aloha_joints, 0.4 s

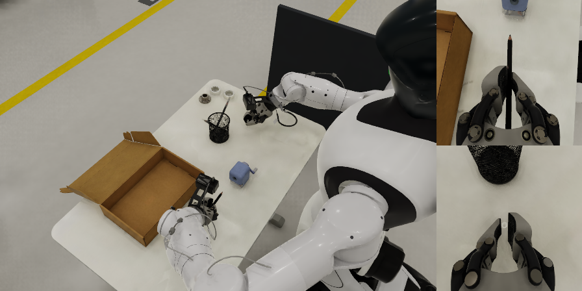R joints -79 -55 76 -85 -56 -36 42, 499 -260 43, 51 50 -70, 70 -71 -1, 10. L joints 15 -28 20 -91 44 -41 4, 392 176 86, 6 -75 -66, -100 -8 0, 6. Camera 47 666 1126, 35 -54 -77, -84 -54 0
[0.255, -0.494, 0.347, -1.595, 0.764, -0.713, 0.078, 0.05, -1.373, -0.952, 1.334, -1.478, -0.976, -0.624, 0.735, 0.08]

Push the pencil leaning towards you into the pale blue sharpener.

[0.255, -0.489, 0.349, -1.601, 0.764, -0.707, 0.072, 0.00, -1.369, -0.957, 1.321, -1.442, -1.007, -0.635, 0.696, 0.00]
